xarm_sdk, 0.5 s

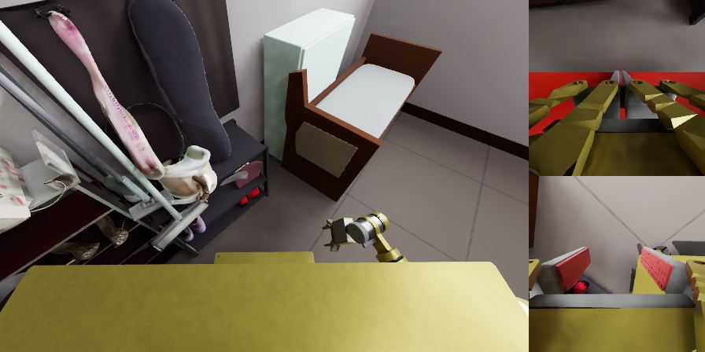R 298 -298 -288, 13 16 -98, -99 3 -13, 70. L -16 493 -530, 33 27 -90, 63 -78 0, 0. Base. Camera 63 -2 597, 55 0 -83, -1 -100 0
right.set_servo_cartesian([298.1, -297.8, -287.6, -172.3, 9.6, -90.3])
right.set_gripper_position(719)
left.set_servo_cartesian([-16.5, 493.1, -530.4, -179.7, -25.4, 38.9])
left.set_gripper_position(0)
base.move(0.0, 0.0, 0.0)

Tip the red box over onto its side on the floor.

right.set_servo_cartesian([298.0, -298.0, -287.9, -172.4, 9.6, -90.3])
right.set_gripper_position(734)
left.set_servo_cartesian([-16.0, 493.1, -533.7, -179.7, -25.4, 38.9])
